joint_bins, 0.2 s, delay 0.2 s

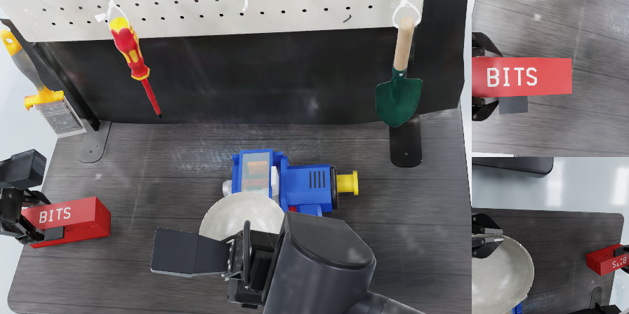R joints -36 -38 70 -115 -4 56 34, 386 -34 150, 20 43 -88, 98 -4 21, 4. L joints -45 43 -71 -58 5 13 -54, 486 332 63, 6 -26 -96, -98 -21 0, 44. Camera 154 -200 856, 49 23 -84, 12 -97 -19

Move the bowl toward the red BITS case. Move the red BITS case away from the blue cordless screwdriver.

124 142 138 143 133 118 131 0 128 126 128 131 128 126 129 0
